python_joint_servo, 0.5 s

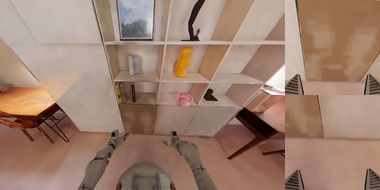R joints -68 0 0 -102 0 -54 0, 428 -236 -134, 49 -1 -87, -1 -100 1, 119. L joints 76 7 -1 -95 -10 17 -8, 485 220 -72, 79 -15 -59, -9 -99 13, 119. Base. Camera 52 25 717, 81 1 -59, 0 -100 0
right.servo_j([-1.191, -0.002, 0.005, -1.772, -0.004, -0.939, -0.003])
right.gripper.move(0.119)
left.servo_j([1.318, 0.116, -0.023, -1.660, -0.167, 0.291, -0.147])
left.gripper.move(0.119)
base.move(0.000, 0.000, 0.000)

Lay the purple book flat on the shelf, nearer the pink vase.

left.servo_j([1.428, 0.206, -0.065, -1.559, -0.281, -0.197, -0.270])
